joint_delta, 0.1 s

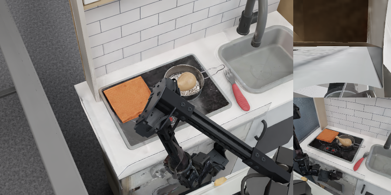R joints 44 61 50 103 -66 117, 177 -33 -62, 38 -88 -29, 2 -30 95, 41. Camera -158 331 766, 53 -24 -81, -41 -91 0

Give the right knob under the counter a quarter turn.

R518565448553418457459
